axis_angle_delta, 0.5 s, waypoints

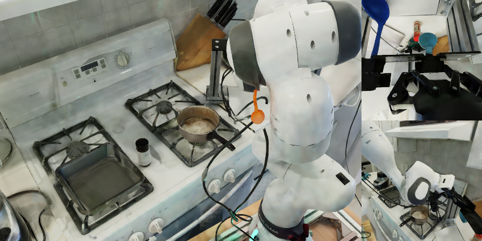R 528 -270 293, 69 -48 -54, 59 81 2, 77. Camera -271 481 884, 63 -37 -68, -51 -86 0

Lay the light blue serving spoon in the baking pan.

position: 0.1 -0.3 0.2; rotation: -0.89 0.27 0.36 1.0; gripper: 7.2
